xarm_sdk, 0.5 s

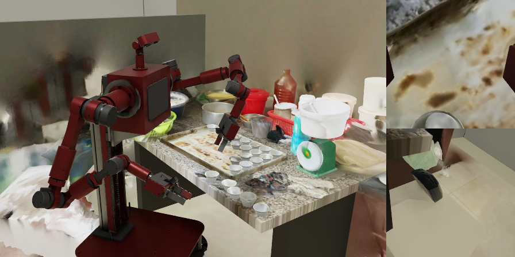R 395 -439 79, 93 -3 -36, 9 -95 31, 92. L 387 45 102, -37 -19 -91, -47 88 0, 75. Camera 850 -1618 820, -32 88 -34, 94 34 0
right.set_servo_cartesian([394.5, -439.0, 78.7, 139.9, -61.6, 41.8])
right.set_gripper_position(847)
left.set_servo_cartesian([386.8, 45.4, 101.8, 179.8, -24.8, -151.9])
left.set_gripper_position(695)

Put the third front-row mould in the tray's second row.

right.set_servo_cartesian([394.5, -438.9, 78.8, 139.7, -61.6, 41.9])
left.set_servo_cartesian([401.2, -106.1, 99.2, 180.4, -21.9, -143.1])
left.set_gripper_position(690)
